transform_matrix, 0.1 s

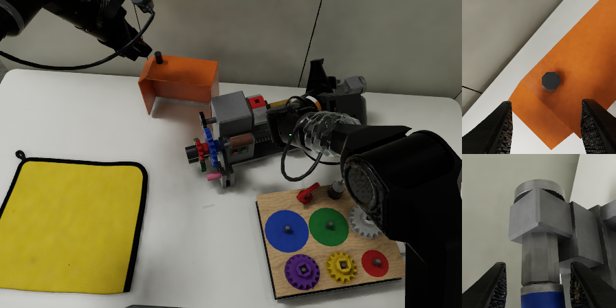R 519 -247 121, 72 -55 -43, -62 -22 -75, 38. L 537 161 217, 37 -44 -82, -77 -64 -1, 39. Camera 6 -54 708, 51 3 -86, 6 -100 0
right matrix: -0.321 -0.619 0.717 0.519 -0.805 -0.221 -0.551 -0.247 0.500 -0.753 -0.428 0.121; gripper: 0.038
left matrix: 0.518 -0.770 0.371 0.537 -0.634 -0.638 -0.438 0.161 0.574 -0.009 -0.819 0.217; gripper: 0.039

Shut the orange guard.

right matrix: -0.271 -0.611 0.744 0.498 -0.830 -0.243 -0.502 -0.217 0.488 -0.753 -0.441 0.133; gripper: 0.039
left matrix: 0.519 -0.770 0.372 0.537 -0.633 -0.639 -0.438 0.161 0.575 -0.008 -0.818 0.217
